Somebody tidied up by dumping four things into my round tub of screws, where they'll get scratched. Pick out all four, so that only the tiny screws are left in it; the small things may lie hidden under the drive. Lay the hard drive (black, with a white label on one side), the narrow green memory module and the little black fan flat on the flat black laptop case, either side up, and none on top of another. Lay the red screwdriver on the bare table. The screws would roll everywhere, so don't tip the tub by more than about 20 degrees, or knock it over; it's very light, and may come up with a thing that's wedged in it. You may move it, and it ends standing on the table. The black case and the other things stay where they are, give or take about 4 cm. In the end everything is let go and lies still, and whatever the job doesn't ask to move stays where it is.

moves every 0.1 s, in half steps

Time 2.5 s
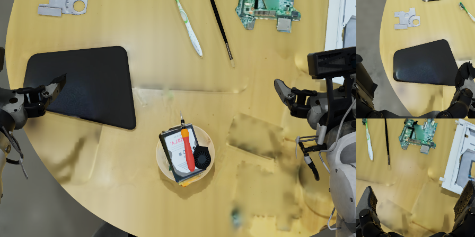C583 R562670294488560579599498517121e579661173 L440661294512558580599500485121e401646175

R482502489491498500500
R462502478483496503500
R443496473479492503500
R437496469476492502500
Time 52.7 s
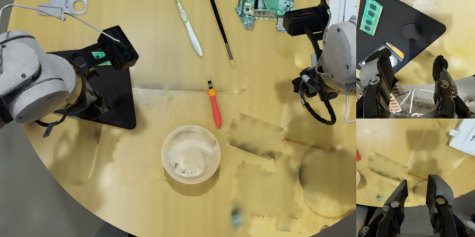C583 R565682288501600500598499521028e611592232 L465685286518598509555497417057e397594235

L502498503
L502498503
hold
hold
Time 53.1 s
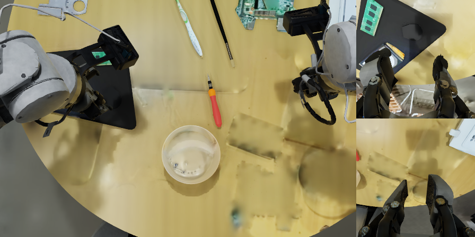C583 R565682288501600500598499521028e611592232 L465685287518598509555497417057e397594235

hold
hold
hold
hold
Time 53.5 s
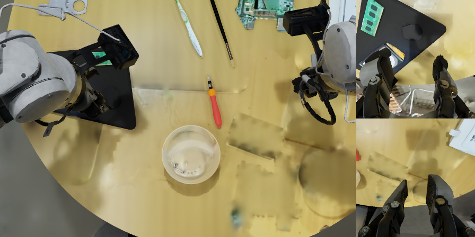C583 R565682288501600500598499521028e611592232 L465684287518598509555498417057e397594235

hold
hold
hold
hold
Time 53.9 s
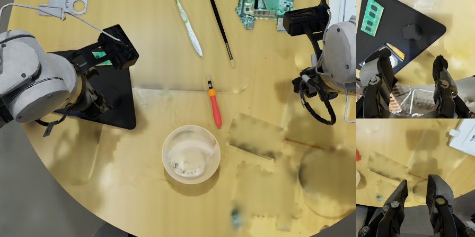C583 R565682288501600500598499521028e611592232 L465684287518598509555498417057e397594235

done
